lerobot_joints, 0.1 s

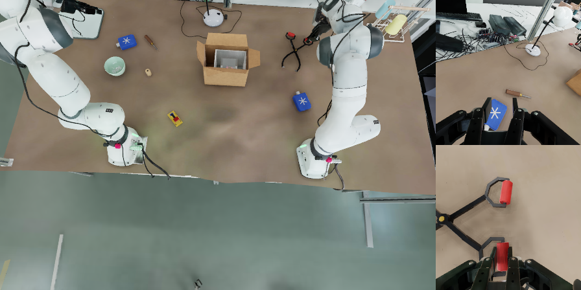R joints 18 51 -31 -84 53 120 -111, 717 -524 38, 5 34 -94, 97 -22 -3, 21. L joints 4 11 26 -115 -62 114 96, 611 670 272, 45 -62 -65, -61 -74 28, 38. Camera -317 -10 1201, 26 1 -97, 6 -100 1
{"right_j1.pos": 18.1, "right_j2.pos": 51.4, "right_j3.pos": -31.2, "right_j4.pos": -84.2, "right_j5.pos": 53.0, "right_j6.pos": 119.9, "right_j7.pos": -110.6, "right_grip.pos": 23, "left_j1.pos": 4.1, "left_j2.pos": 11.4, "left_j3.pos": 26.1, "left_j4.pos": -115.1, "left_j5.pos": -61.9, "left_j6.pos": 114.1, "left_j7.pos": 95.7, "left_grip.pos": 43}

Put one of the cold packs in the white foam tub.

{"right_j1.pos": 17.4, "right_j2.pos": 53.4, "right_j3.pos": -30.2, "right_j4.pos": -83.1, "right_j5.pos": 53.3, "right_j6.pos": 120.3, "right_j7.pos": -112.2, "right_grip.pos": 0, "left_j1.pos": 7.7, "left_j2.pos": 16.5, "left_j3.pos": 26.3, "left_j4.pos": -115.0, "left_j5.pos": -67.1, "left_j6.pos": 110.4, "left_j7.pos": 106.4, "left_grip.pos": 44}
